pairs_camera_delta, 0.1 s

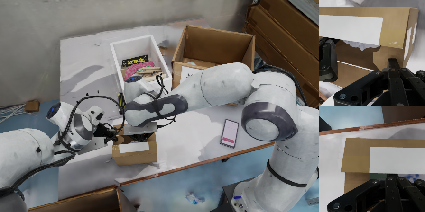R -83 177 953, 5 82 57, -99 10 -6, 0. L -211 158 951, 45 42 79, -89 33 32, 0. Camera 1032, 0 -55 -84

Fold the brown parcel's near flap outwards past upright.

R: position x=-1 y=-5 z=-22 rotation rx=+0.2 ry=-0.3 rz=+0.0 grip=-1 | L: position x=-6 y=+13 z=+8 rotation rx=-1.7 ry=-0.3 rz=+0.4 grip=+1
